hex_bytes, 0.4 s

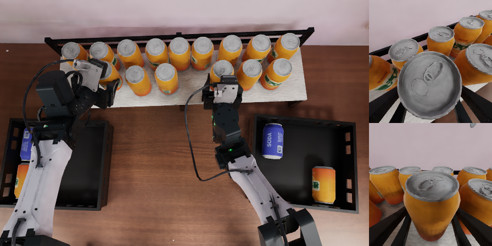R 97 669 266, 1 19 98, 100 -2 -1, 65. L -235 659 265, 31 58 75, 91 4 -41, 66. Camera 849, -1 98 19, 100 1 0

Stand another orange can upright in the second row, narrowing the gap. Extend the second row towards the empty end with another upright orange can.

75D7FA82A8097DF7E9BC07B37F482E7FB7E77FCBB6
